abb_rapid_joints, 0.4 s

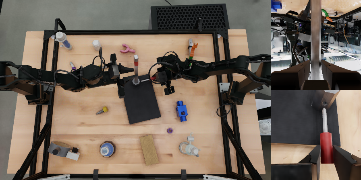R joints -19 97 36 12 -11 -35, 100 -94 40, 4 66 -75, 93 24 27, 14. L joints 8 94 39 45 -6 0, 77 4 196, 24 -95 -18, 97 24 0, 18. Camera -160 -3 949, 21 1 -98, 0 -100 -1
T_ROB_R: MoveAbsJ [-19.0,96.5,35.9,12.0,-10.7,-35.1], vmax, fine, tool0;
T_ROB_R: g_MoveTo 14.3;
T_ROB_L: MoveAbsJ [8.1,93.8,38.6,45.2,-6.4,-0.5], vmax, fine, tool0;
T_ROB_L: g_MoveTo 17.9;

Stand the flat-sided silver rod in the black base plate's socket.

T_ROB_R: g_MoveTo 0.0;
T_ROB_L: MoveAbsJ [8.0,95.4,37.7,47.5,-6.6,-0.3], vmax, fine, tool0;
T_ROB_L: g_MoveTo 0.0;
